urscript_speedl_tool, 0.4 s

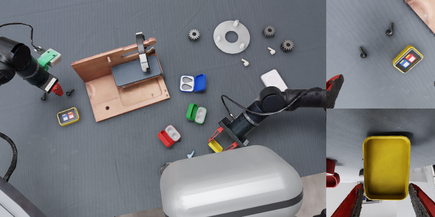R 175 966 117, -57 65 -50, 67 1 -75, 47. L -359 870 293, 0 100 0, 86 0 -51, 98. Camera 1024, 0 97 25, 100 0 0

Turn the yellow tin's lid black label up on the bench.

speedl(in_tool([0.029, -0.002, -0.012, -0.02, 0.23, -0.02]), a=5) # right
rq_move(138) # right
speedl(in_tool([0.000, 0.000, 0.000, 0.00, 0.00, 0.00]), a=5) # left
rq_move(0) # left
